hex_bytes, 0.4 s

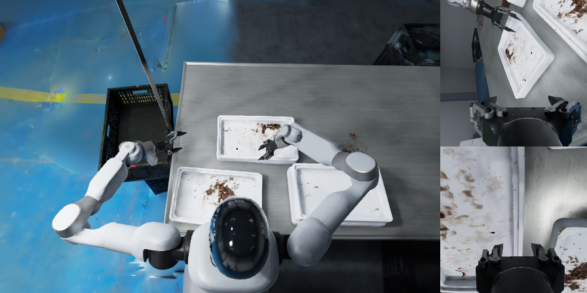R 224 1297 612, -42 91 4, -5 2 -100, 57. L -179 1165 628, 72 50 49, -32 86 -41, 101. Camera 1377, 0 89 45, 100 0 0

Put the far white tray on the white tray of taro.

7D47E78427E98097F86FC80080080080080080000D
